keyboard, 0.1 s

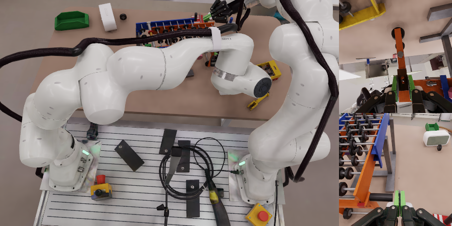R 177 863 844, -88 44 -19, -21 1 98, 0. L 216 858 641, -22 57 79, -97 -9 -21, 17. Camera 1010, 1 92 40, 100 -1 0

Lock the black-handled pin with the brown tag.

R> x1 L> r1 w2 x17
